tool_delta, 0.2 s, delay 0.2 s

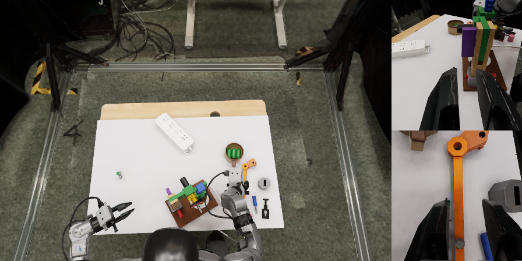R 186 1125 237, 41 75 52, 91 -40 -15, 31. L -231 977 121, 84 25 49, 50 0 -86, 17. Camera 1196, -1 92 38, 100 1 0

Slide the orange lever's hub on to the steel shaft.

R516497513500493500501 L500500500500500500499
